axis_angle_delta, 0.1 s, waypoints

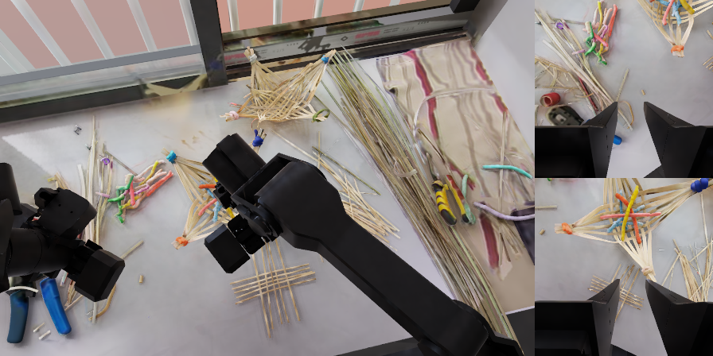R 319 -29 167, 22 10 -97, 46 -89 1, 30. L 332 251 169, 20 -14 -97, -65 -76 -3, 30. Camera 149 -4 753, 39 -8 -92, -21 -98 0

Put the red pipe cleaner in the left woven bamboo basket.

done
